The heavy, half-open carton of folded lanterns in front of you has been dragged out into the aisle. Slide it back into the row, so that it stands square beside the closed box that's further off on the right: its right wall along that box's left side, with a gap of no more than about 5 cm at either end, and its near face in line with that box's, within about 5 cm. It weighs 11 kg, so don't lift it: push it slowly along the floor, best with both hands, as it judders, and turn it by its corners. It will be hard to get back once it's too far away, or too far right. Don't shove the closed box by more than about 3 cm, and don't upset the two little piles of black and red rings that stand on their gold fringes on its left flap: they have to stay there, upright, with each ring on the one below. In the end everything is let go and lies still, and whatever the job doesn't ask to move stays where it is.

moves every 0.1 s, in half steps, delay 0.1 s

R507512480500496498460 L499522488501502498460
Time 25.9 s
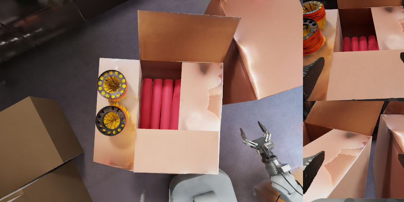C586 R629724240466526590593499536101e722735112 L507688176504559581600497497100e532599041

R516524457501492498460 L496544476501502494460
R523534443501492496460e568426441 L498560467500502490460
R524538439499492494460e564420440 L496562466500504492460
R524538437501490494460 L496566464500504490460
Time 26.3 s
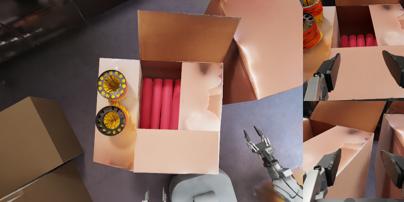C586 R632729231461525589591497541053e729727105 L507696171508558581600494494054e528601041

R517526459501494496460 L496544476500502492460
R517530459499494496469 L496544476501500494468
R519526448501490498484 L497556472501502494482
R524540439499490494500 L498568466500504490500
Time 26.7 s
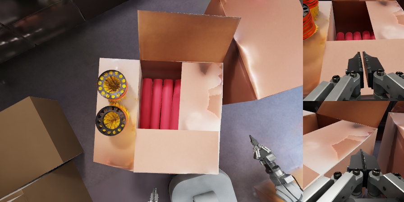C586 R636735220456525586588494547000e736716093 L506708165513556582599489492000e521604042

R517528461499494494500 L499544478498502492500
R515528459499494496500 L493544479499500494500
R519530448501492498500 L496556474501504494500
R524544439499492496500 L495568468500502490500
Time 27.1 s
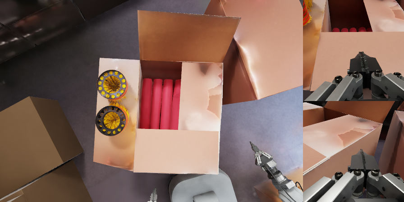C586 R639740210451526583585491552000e738707082 L506718160519555581598484488000e513608044

R520532462 L493544479501500494500
R516534465497496497500 L495546481501502494500
R514536454501492496500 L499558478501504494500
R520550444499492496500 L496570474498502492500
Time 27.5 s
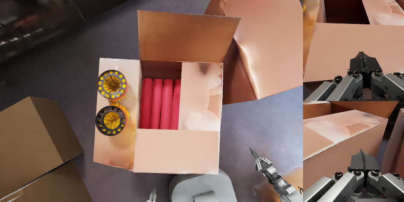C586 R641745202448526581582489556000e738701074 L506727157522554581597481486000e505613046

R516534463499494496500 L496546482
R512538466499494496500 L497548486501502494500
R508544457501492496500 L501560485502504493500e452558495
R510560446499492496500 L499574480500502492500e449568494
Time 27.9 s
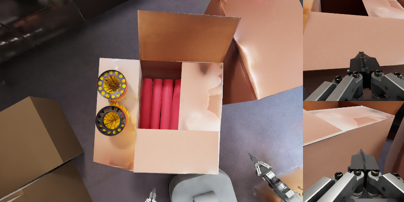C586 R644754193443527578578486561000e737696068 L506740152527552581595475483000e496622048

R506540464 L496542491
R504544466497496497500 L496544493499498496500
R497550460499492496500 L500558492501498496500
R499564451499490496500 L505574486501498494500e461572499
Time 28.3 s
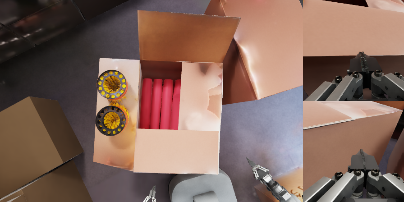C586 R643763184440528575574484565000e736695066 L506750151529550581595472484000e488632048

R501542469500494498500 L500548490e477550491
R498544474497498497500 L499544496502496500500
R490550467 L501560496502494500500
R490562459500500498500e478532476 L508574492501492496500
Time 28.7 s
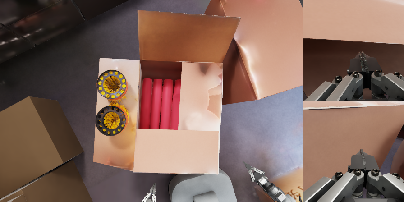C586 R643771178438530573571483568000e735696065 L507760150528549583595471485000e483642049

R494542475 L502548493
R493544479500502498500 L504548493500496498500
R486552475501502496500 L503560497502494500500e482564504
R483566463 L511576493501492498500e480578511
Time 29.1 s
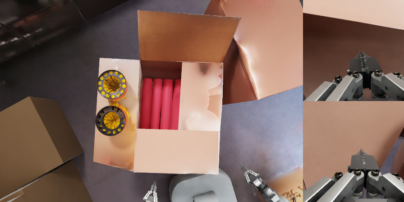C586 R641780172439530573571481568000e731702062 L508771149525548584595470489000e479653051

R489542478 L504546499501494498500
R489544480500502498500 L506548499501496498500
R482552477503502495500 L504560499501494498500
R478566468 L513576495499494496500
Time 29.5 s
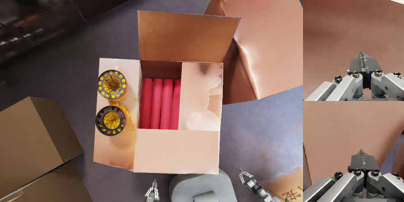C586 R637792166440532574571479567000e726708058 L510784149522546586594468493000e475666054

R485542481500502498500 L505548495
R486544483 L507548496500496500500
R478554478499502496500 L508560500502492500500
R475566471 L516570500505492497500
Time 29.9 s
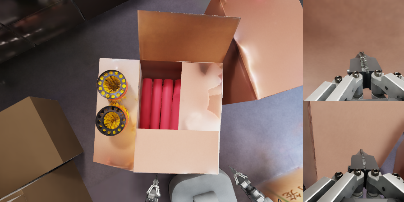C586 R633802162442533574571477566000e720715055 L512795150520546587594467496000e475678056

R483542481500502498500 L505548497506492499500
R484542483 L501556494502490500500e521568466
R475554479501502498500 L506564499502492500500
R469566472499502496500 L515568503501492498500
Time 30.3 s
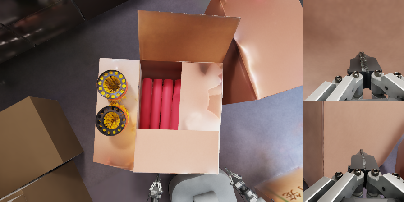C586 R629812158443533575572475565000e714721054 L515806150516543589594465500000e478693051

R479542482e483524506 L506544501500494500500
R476540487500502498500e484526510 L512542505502494500500e531556474
R466552486501502496500 L520556507502494500500e544574467
R456562480 L526568504501492498500
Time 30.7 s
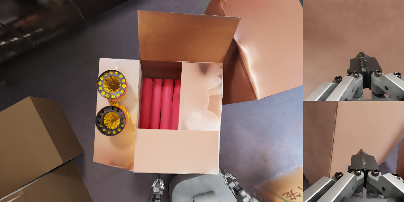C586 R625820155445534576572474564000e709726054 L518815151513542590594465503000e483704048

R474540488 L509542504501494498500
R472538494499502496500 L514538509502494500500
R456544498 L526548514502492500500e559568472
R441550495500502498500e466546529 L540558513501492498500e577580467
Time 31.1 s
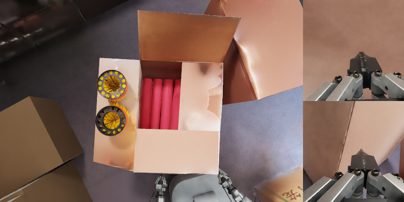C586 R616830152446536576572472564000e701734055 L524826153510540591593463506000e492718044

R467534498e491530533 L514538505501492498500
R458530498501498498500 L514536507502494500500
R457534502 L523540511502494500500
R452530505500500498500 L534540512501494498500e568552484
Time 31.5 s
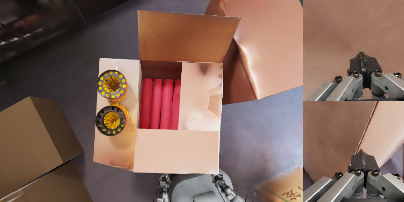C586 R609836153448536577572470563000e696740059 L529833154507539592592462510000e502728041

R464526504e487526530 L523532509500494500500e567544478
R474518502500502498500e500520533 L507524504500492500500
R475516500 L505520503
R477514499 L509518504
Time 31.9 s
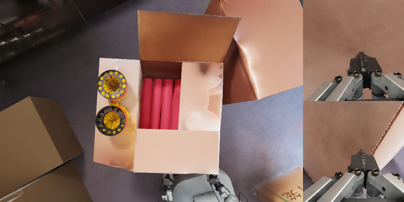C586 R602841153449537578572470562000e692745064 L534840156504539592591461513000e514737039

R482510502501500498500 L510514506502498500500e546522485
R484508502e501512522 L511512504e551520480
R486508501e506512527 L500512498
R486508501 L498512500500496500500
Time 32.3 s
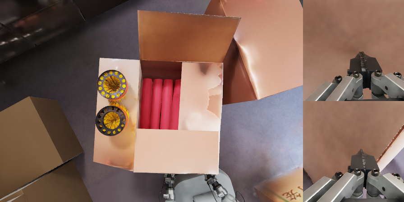C586 R599843154450537578572469562000e690747066 L536842157503538592591461513000e521741038

R488510501 L507510502e533514492
R490508500 L507508504e538514489
R492504500e503506514 L498506499
R496502499e507504513 L493504496
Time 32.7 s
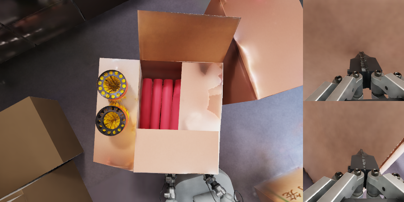C586 R597844154450537578572469562000e690748068 L538843158503537593591460514000e525742037

L497502497
hold
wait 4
R501500506 L499502504
R501500512 L500502508
